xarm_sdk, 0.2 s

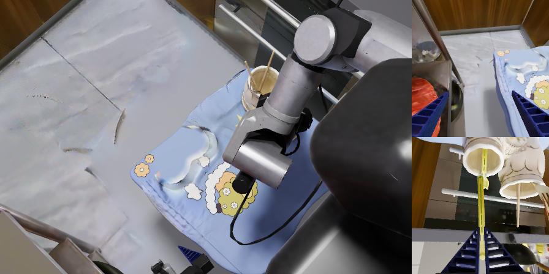R 279 -263 245, 17 -75 -64, 95 29 -8, 9. L 232 223 206, 80 -11 -60, -12 -99 1, 103. Camera 126 197 1347, 20 -21 -96, -73 -69 0
right.set_servo_cartesian([279.0, -263.2, 244.5, -172.9, 50.2, 112.2])
right.set_gripper_position(78)
left.set_servo_cartesian([232.3, 223.3, 205.5, 178.7, -53.4, -6.1])
left.set_gripper_position(850)

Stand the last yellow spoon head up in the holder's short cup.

right.set_servo_cartesian([277.3, -264.5, 244.6, -172.4, 50.3, 112.5])
right.set_gripper_position(0)
